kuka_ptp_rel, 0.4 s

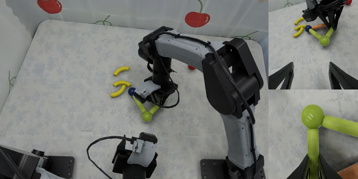R joints 37 130 96 -84 -18 -100, 223 -78 41, -53 -2 -85, 62 67 -41, 16. L joints -102 108 73 -74 -54 -97, 72 8 124, 83 1 -55, -14 -96 -23, 62. Camera -11 2 696, 40 2 -92, 2 -100 -1

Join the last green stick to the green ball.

R: GRIP(0.0)
L: PTP_REL {A1 0.02, A2 -0.20, A3 -0.25, A4 0.13, A5 -0.08, A6 0.12}
L: GRIP(62.3)
